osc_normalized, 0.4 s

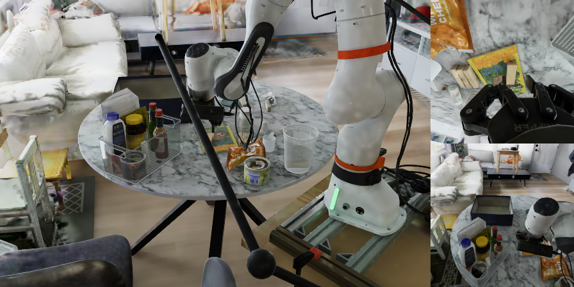R 539 52 77, 20 -27 -94, 80 60 0, 47. Camera -421 947 751, 62 -61 -49, -70 -71 -1

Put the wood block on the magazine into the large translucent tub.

[0.016, -0.021, -0.147, 0.000, 0.000, 0.000, -0.04]
